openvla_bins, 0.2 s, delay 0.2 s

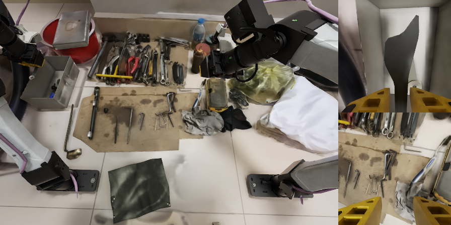R 126 -126 503, -40 7 91, 91 -7 40, 31. L -529 -192 628, -10 32 94, 100 4 9, 20. Camera 617, -1 -46 -89

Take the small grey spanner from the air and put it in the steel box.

135 129 126 129 138 126 84 129 136 140 128 131 127 0
